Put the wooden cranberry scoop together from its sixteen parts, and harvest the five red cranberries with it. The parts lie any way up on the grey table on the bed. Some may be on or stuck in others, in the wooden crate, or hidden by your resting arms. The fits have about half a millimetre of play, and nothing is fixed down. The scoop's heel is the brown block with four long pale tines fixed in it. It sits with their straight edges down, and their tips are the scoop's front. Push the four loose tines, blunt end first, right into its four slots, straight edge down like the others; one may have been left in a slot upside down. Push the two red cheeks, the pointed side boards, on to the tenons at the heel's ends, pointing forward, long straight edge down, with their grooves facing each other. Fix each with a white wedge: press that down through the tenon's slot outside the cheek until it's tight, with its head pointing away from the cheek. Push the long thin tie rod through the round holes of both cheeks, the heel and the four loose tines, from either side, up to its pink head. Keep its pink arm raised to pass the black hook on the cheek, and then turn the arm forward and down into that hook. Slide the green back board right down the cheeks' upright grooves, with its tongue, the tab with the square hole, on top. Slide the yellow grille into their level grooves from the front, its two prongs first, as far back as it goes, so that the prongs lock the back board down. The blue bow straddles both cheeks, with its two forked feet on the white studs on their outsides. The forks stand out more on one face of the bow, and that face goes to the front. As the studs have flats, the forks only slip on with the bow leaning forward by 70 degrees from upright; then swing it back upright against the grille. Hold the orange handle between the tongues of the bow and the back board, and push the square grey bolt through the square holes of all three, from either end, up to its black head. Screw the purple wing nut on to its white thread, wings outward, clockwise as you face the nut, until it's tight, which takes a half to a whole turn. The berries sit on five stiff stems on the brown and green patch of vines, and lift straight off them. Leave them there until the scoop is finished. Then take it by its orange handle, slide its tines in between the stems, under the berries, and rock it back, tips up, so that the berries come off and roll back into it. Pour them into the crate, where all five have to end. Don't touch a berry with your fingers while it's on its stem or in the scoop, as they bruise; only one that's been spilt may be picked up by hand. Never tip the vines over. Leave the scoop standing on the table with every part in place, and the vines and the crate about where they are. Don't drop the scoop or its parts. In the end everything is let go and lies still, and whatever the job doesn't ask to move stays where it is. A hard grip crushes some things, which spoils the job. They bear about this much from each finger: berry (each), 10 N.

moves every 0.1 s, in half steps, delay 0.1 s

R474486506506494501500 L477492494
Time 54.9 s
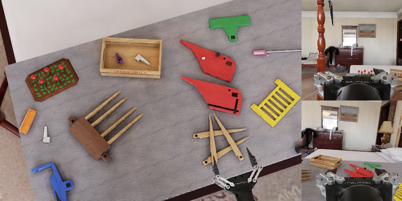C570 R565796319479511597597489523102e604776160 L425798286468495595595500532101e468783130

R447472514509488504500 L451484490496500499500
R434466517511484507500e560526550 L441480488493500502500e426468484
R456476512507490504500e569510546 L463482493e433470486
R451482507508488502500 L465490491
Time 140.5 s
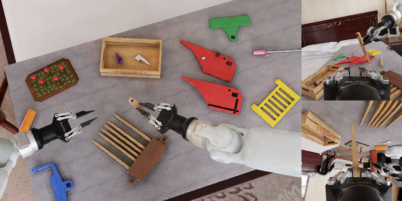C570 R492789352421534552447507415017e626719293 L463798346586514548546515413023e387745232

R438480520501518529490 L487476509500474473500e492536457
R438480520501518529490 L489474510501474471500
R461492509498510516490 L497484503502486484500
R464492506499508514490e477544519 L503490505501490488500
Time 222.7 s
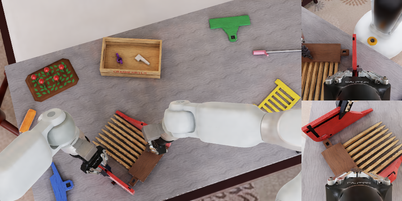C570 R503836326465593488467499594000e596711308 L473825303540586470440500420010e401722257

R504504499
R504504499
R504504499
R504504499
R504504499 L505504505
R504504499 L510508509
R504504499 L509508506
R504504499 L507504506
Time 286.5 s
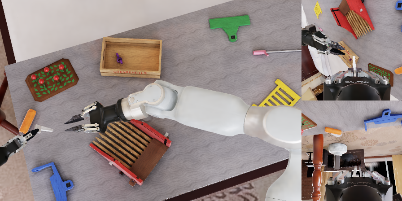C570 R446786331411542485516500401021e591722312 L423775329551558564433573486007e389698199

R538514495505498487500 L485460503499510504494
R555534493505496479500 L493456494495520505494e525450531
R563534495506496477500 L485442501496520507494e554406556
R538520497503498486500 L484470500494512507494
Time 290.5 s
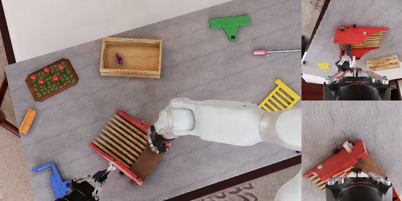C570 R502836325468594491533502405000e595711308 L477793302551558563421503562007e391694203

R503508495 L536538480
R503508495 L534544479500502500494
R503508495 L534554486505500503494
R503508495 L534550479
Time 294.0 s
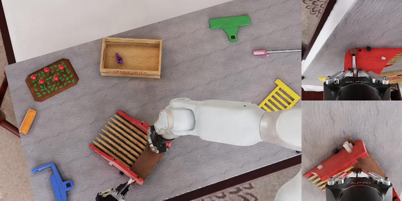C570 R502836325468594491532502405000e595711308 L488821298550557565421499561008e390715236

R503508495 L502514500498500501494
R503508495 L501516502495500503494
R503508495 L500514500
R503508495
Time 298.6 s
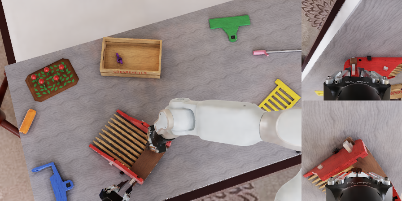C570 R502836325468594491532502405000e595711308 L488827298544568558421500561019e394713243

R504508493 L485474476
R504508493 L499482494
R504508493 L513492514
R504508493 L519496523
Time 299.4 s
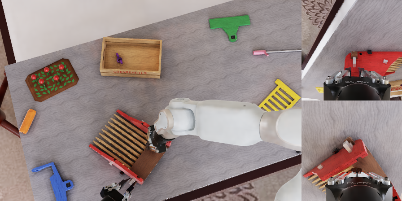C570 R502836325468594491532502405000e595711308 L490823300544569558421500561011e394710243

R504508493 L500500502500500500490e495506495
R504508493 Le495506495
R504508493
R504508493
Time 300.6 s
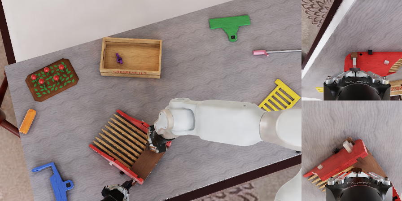C570 R502836325468594491532502405000e595710308 L491825301545567559421500561000e395713244

R504508493 L492516492
R504508493 L492516492
R504508493 L492516492
R504508493 L492516492
R504508493 L492516492
R504508493 L492516492
R504508493 L492516492
R504508493 L492516492
R504508493 L492516492
R504508493 L492516492
R504508493 L492516492
R510478494 L492516492
R516448494 L492516492
R520416521502502500500 L492516492
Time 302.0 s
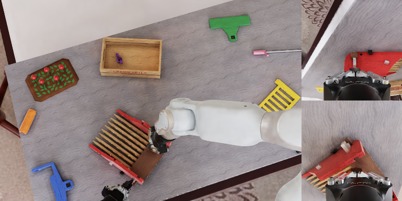C570 R504832324470595490533500406000e597708307 L491825301545567559421500561000e395713244

R521400542506506499500 L492516492
R525424558509508498500 L492516492
R527452560508508500500 L491516494
R534466562509508498500 L489516493
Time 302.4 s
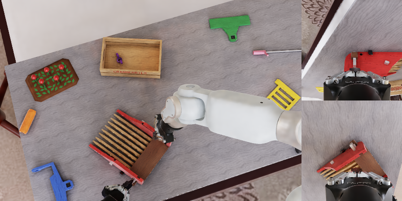C570 R510818333471595495529504404000e602700302 L491825301545567559421500561000e395713244

R523476543504506499500 L489516493
R524482545505506497518 L489516493
R536486556507506496518 L489516493
R540484565509508496514 L489516493
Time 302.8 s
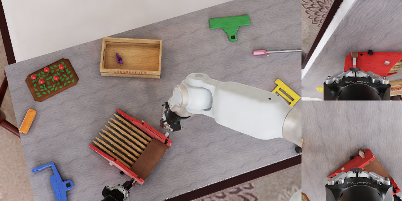C570 R516814342473596500525507404014e604698301 L491825301545567559421500561000e395713244

R526488544506506499500 L489516493
R529490542506506499500 L489516493
R541492551507506496500 L489516493
R547490561507508496500 L489516493
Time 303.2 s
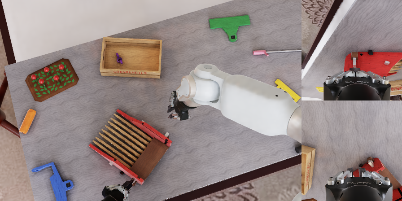C570 R523813352476597505521511403017e605698300 L491825301545567559421500561000e395713244

R529492542505506497500 L489516493
R533494541507506498500 L489516493
R544494548507506496500 L489516493
R552494558507508496500 L489516493
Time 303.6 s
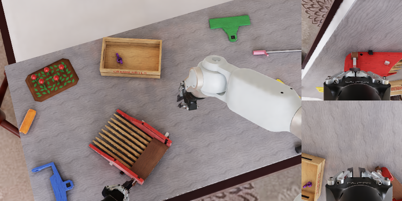C570 R532813361480597510518514403017e606698299 L491825301545567559421500561000e395713244

R533494541505504497500 L489516493
R536496538505504497500e513510499 L489516493
R547498544507506496500e515510497 L489516493
R554498550507508496500 L489516493
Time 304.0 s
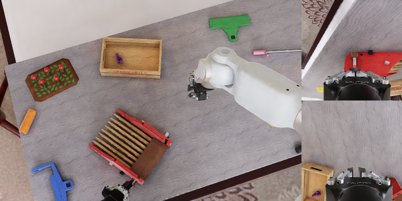C570 R540812369483597515515517403017e607698299 L491825301545567559421500561000e395713244

R535498533505504497500 L489516493
R539498532505504495500 L489516493
R550500539508506494500 L489516493
R558500547508508494500 L489516493
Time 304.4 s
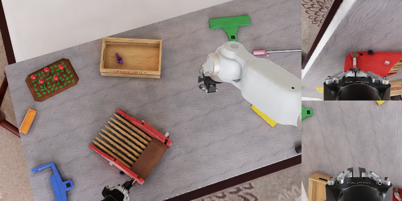C570 R550813377488597520513521403017e609699298 L491825301545567559421500561000e395713244

R539498532505504497500 L489516493
R542498531505504497500 L489516493
R553500536505504495500 L489516493
R564502542506506493500 L489516493
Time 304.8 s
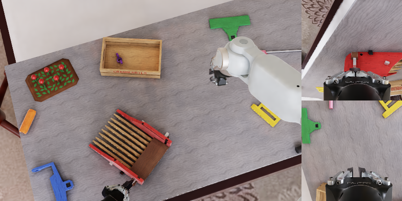C570 R559813384492597524511525404017e610700298 L491825301545567559421500561000e395713244

R542500529505504495500 L489516493
R543500527505504495500 L489516493
R554500534506504493500 L489516493
R566500541506506491500 L489516493
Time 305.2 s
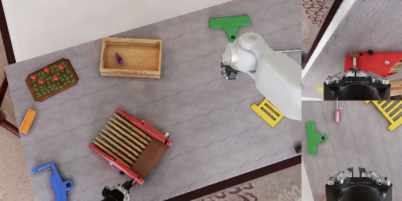C570 R570813390498596527509527404017e610701298 L491825301545567559421500561000e395713244

R543500527505504495500 L489516493
R543500525505504495500e510514500 L489516493
R556502530506504493500 L489516493
R566504535506506493500 L489516493
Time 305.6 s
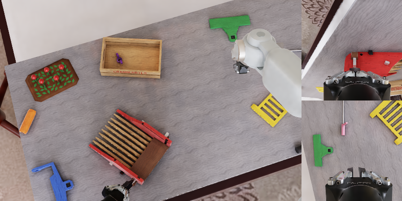C570 R581814396503595531508531405017e611702299 L491825301545567559421500561000e395713244

R544502523503504497500 L489516493
R546502522503504495500 L489516493
R557504528506504493500 L489516493
R567506531506504491500 L489516493
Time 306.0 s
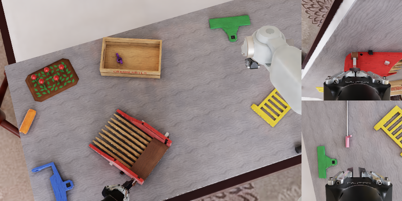C570 R591815401509594534507533406017e612704299 L491825301545567559421500561000e395713244

R547504520505504495500 L489516493
R546506522505504495500 L489516493
R558512524504504491500 L489516493
R570516527505504489500 L489516493
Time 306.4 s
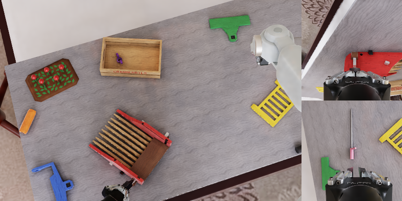C570 R603817406515592537506536407017e612707300 L491825301545567559421500561000e395713244

R542510521503502495500 L489516493
R539516518503502495500 L489516493
R542524521505502495500 L489516493
R543528517503502495500 L489516493
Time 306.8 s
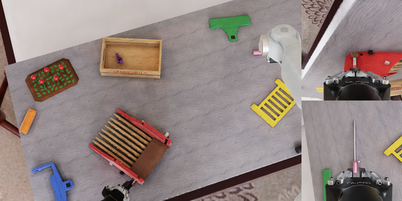C570 R612821410520590539507538408017e611711302 L491825301545567559421500561000e395713244

R535522515501502494500 L489516493
R521520513 L489516493
R510520511 L489516493
R506518508 L489516493
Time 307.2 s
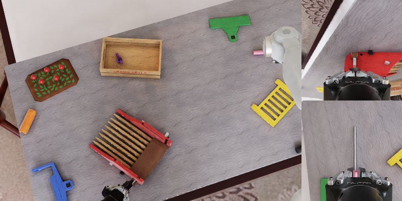C570 R618826412523589539507538408017e610715303 L491825301545567559421500561000e395713244

R502512507 L489516493
R501510506 L489516493
R501510506502500500500 L489516493
R501512506 L489516493
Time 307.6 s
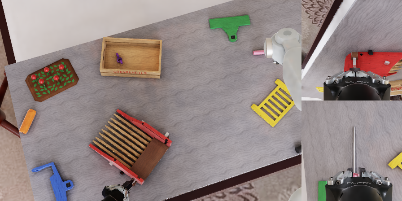C570 R619828412523589539507539408017e609717304 L491825301545567559421500561000e395713244

R499512506 L489516493
R497506505 L489516493
R497500505 L489516493
R495496505 L489516493
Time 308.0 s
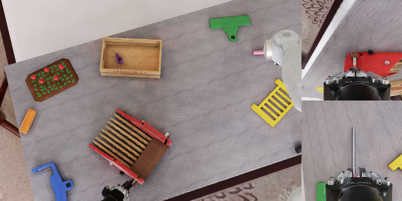C570 R620830413523589539507539408017e609719305 L491825301545567559421500561000e395713244

R495498505 L489516493
R495498505 L489516493
R493498502 L489516493
R496498501 L489516493
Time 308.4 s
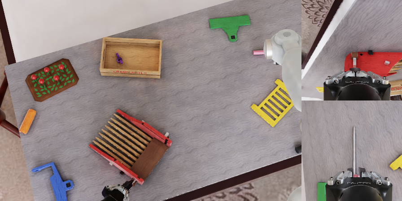C570 R620830413523589540507539408017e609719305 L491825301545567559421500561000e395713244

L489516493
L489516493
L489516493
L489516493
L489516493
L489516493
L489516493
R501524513500500498496 L489516493
R503546523 L489516493
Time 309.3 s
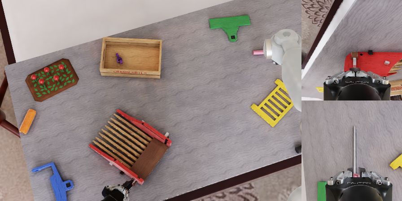C570 R619831415523589540507540409016e607721306 L491825301545567559421500561000e395713244

R503554519 L489516493
R508546518 L489516493
R509534515 L489516493
R506526510 L489516493
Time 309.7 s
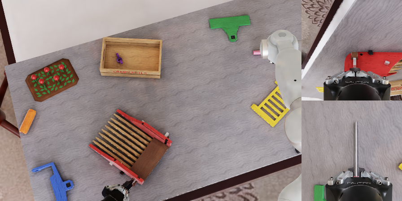C570 R620840418523589540508540408014e603730309 L491825301545567559421500561000e395713244

R505512505500502500486 L489516493
R502506500500500500486 L489516493
R500502498500500500494 L489516493
R500502498500500500495 L489516493
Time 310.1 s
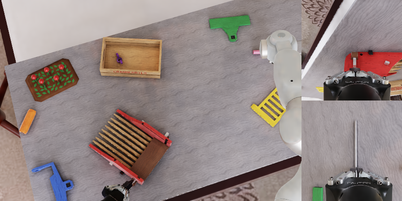C570 R620842419523589540507540409005e601732309 L491825301545567559421500561000e395713244

R502502499500500500495 L489516493
R502502499500500500495 L489516493
R502488499 L489516493
R500476498 L489516493
R502448500 L489516493
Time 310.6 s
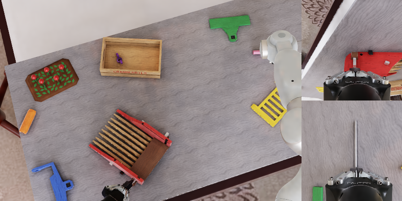C570 R620840419523589540507540409005e602730309 L491825301545567559421500561000e395713244

R502428500 L489516493
R501450502 L489516493
R501482502 L489516493
R503502497 L489516493
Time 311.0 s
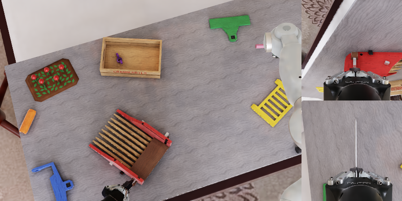C570 R620830419523588541507540409005e604724308 L491825301545567559421500561000e395713244

L489516493
L489516493
L489516493
L489516493
L489516493
L489516493
L489516493
L489516493
L489516493
L489516493
R476486490498498501495 L491496494
R451472480497494505495 L491476496
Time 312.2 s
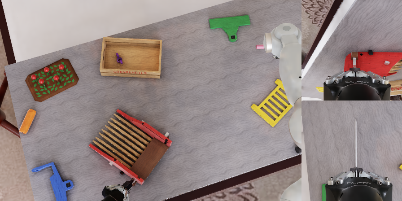C570 R620830418523589539507539408005e605722307 L491825301545568559421499561000e394712243

R435460480498492510495 L497460497
R458474486499496506495 L504468501
R456480485497496505495 L501458506501498494500
R442480478494494507495 L495442511498496489500
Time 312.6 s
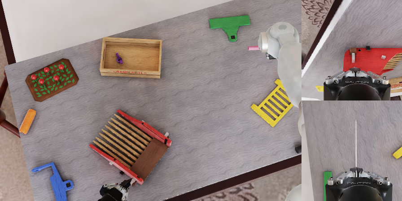C570 R609825414517591538509537408005e607716305 L490818301545568558420501560000e393708237

R431472477496494507495 L492430517501494488500e471490423
R450480486499496506495 L493452513502496492500e478500445
R450482484498494508495 L492458517501494486500
R442480478496494509495 L488454524498492481500
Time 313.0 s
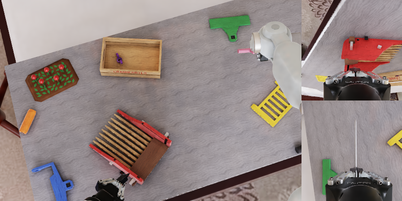C570 R599821410512592536511535407005e607711304 L489807303549564559419508558000e389706226

R430474475496494509495 L479450534501490480500
R450480486499496506495 L484466525501492486500
R448482483499494506495 L484474525501492486529
R437480479496494507495 L485470527500490482529
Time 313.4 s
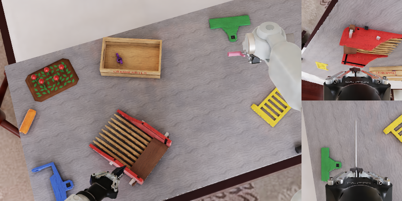C570 R589817405507594535513533407005e608707302 L486800308553558562418518554006e386708217

R426476476496492509495 L479464536501488480523
R448482485496494507495 L486474523501492486507e490524475
R448482483496496507495 L486478525501492486500e491526479
R439478479496494507495 L487476528500490482500
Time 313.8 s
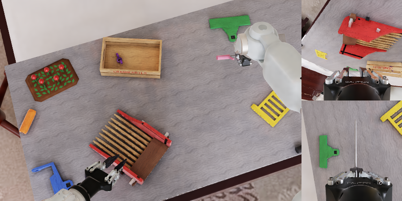C570 R578814401501595531514531406005e608704301 L484794313556551565417528549029e384712212

R426474476496492509495 L481474536503488480500
R448482485499494506495 L488484524501492486500
R450484484499494506495 L488486524501492486500
R438480477496494507495 L489478530502490482500
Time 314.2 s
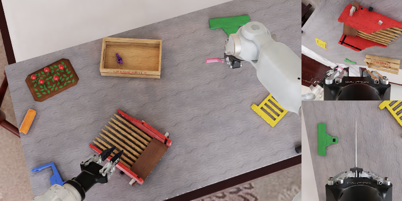C570 R568810396496596529517529406005e607702301 L481790319558543570419538544029e383715211

R424476475496494509495 L483480535503488480500
R446482485499494506495e500500500 L488486524503492488500
R451484482499494506495e502502500 L490490524501492488500
R440482475496494509495 L490482533502490482500
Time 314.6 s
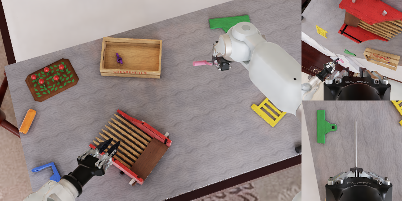C570 R556807392490596527519528406005e606701301 L479786325557535574421547539029e383717212

R429478472494492509495 L487484538505488481500e497522514
R448482485499494506495 L492490525503492488500e498520508
R448484483499496506495 L493492527501492488500
R440482477496496507495 L492486539504488483500
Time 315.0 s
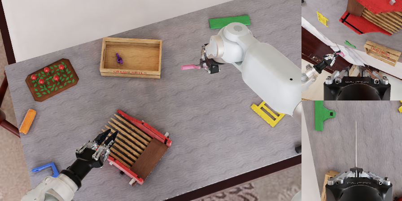C570 R546804388485596523521526406005e605700301 L477783332555526579424555535029e383720215

R426476474496492509495 L493488546505488481500
R449482481497494505495 L497494528501492488500
R451484482497494505495 L499494537502492490500
R437480479496494507495 L504490552506488485500
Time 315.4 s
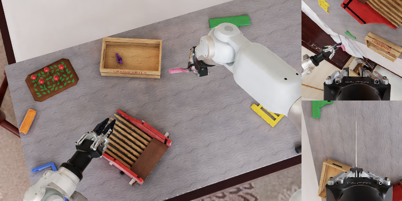C570 R535801383480596519523524406005e602699301 L476780340551518584428562531029e384722222

R426476474496492509495 L506492561506488485500e508538551
R449484481499494506495 L505498538502494490500e504536526
R451486482499494506495 L505500532501496494500
R438482475496494507495 L511502538501496494500
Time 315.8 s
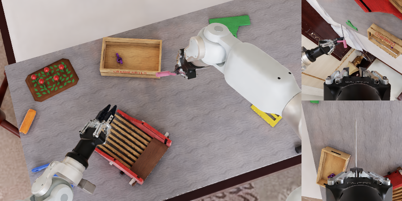C570 R524797379474595517526523406005e600698302 L477779349547512587431566528029e386727230

R427478472496492509495 L516502543
R451486480497494505495e490508506 L512502528500498498500e505526520
R451488480497496505495e490510508 L503500511e498528500
R440484477496496509495
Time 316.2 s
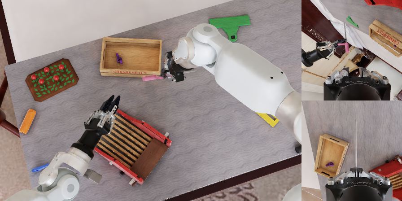C570 R513794375470594513528522407005e597699303 L480779355546510588432568528029e387730235

R436482476496492509495 L496500501
R449486481497494505495
R459488484497496503495
R465490485497496503495 Le495520488
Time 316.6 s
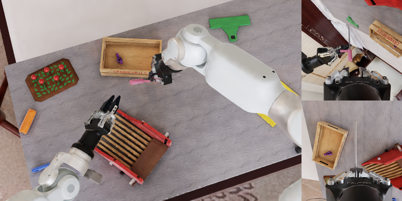C570 R503791370465593509531521407005e594699305 L480779355546510588432568528029e387731234

R470492489499498504495 Le495522488
R473492491499498504495
R476494490
R479494493499498504495
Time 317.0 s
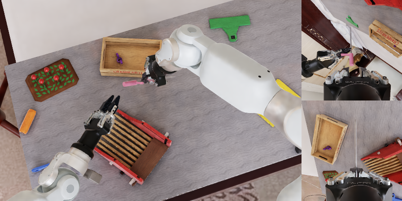C570 R499790368463593508532520407005e592699305 L479779355546510588432568528029e386733233

R481494493
R481494493497498503495 Le496520491
R481494493 Le497520489
R484496496
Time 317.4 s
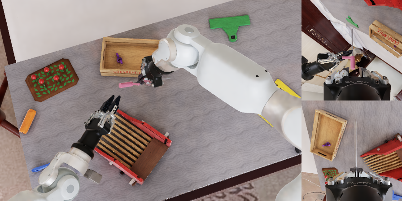C570 R496789368462592506532520407005e591699305 L479779355546510588432568528029e386735233

R491498496
R492498498
R494498499
R494498499
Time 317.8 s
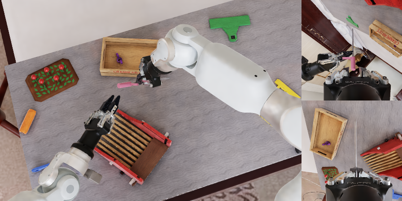C570 R495789367462592506532520407005e591699306 L479779355546510588432568528029e386735232

R494498499
R494498499
R496498499
hold
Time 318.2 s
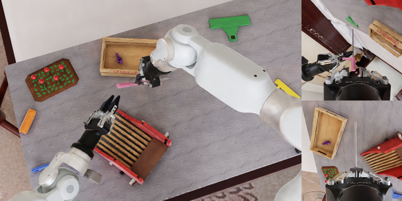C570 R495789367461592506532520407005e591699306 L479779355546510588432568528029e386736233

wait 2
L509500515502502500500
L514500528
L516500529504502501500
L513500524
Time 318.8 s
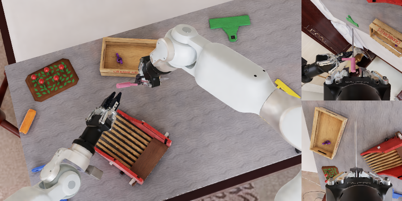C570 R495789367461592506532520407005e591699306 L481779359547509588432567529029e387737236

L512502519e507518514
L510498517502502500500e504520507
L509500515
L506498510
